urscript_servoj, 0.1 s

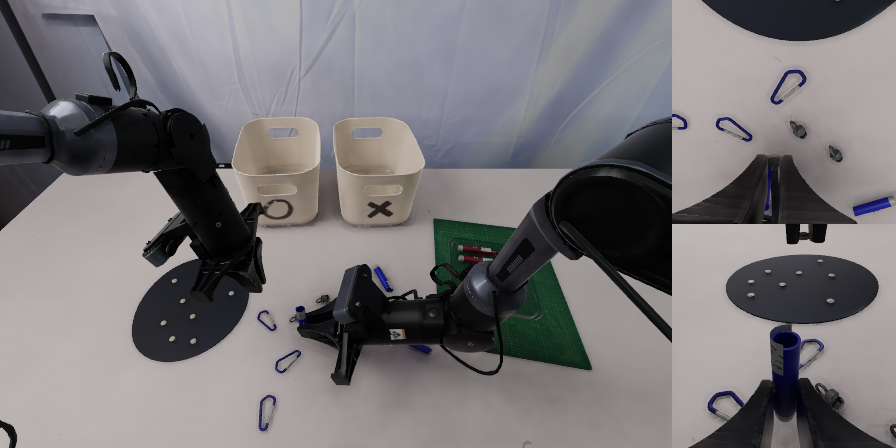R joints 35 124 -37 -47 -62 9, 249 40 49, 20 90 -38, 97 -22 -3, 12. L joints -23 102 -67 -18 61 -92, 281 118 117, -7 -26 -96, 98 -22 -1, 7. Camera -9 1 493, 74 -1 -68, -1 -100 0
servoj([0.6059, 2.1631, -0.6467, -0.8244, -1.0905, 0.1611]) # right
rq_move(224) # right
servoj([-0.3945, 1.7765, -1.1648, -0.3147, 1.0707, -1.6001]) # left
rq_move(237) # left

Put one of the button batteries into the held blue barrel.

servoj([0.6000, 2.1616, -0.6537, -0.8143, -1.1061, 0.1513]) # right
rq_move(255) # right
servoj([-0.4827, 1.7549, -1.2458, -0.2950, 1.1582, -1.7198]) # left
rq_move(255) # left
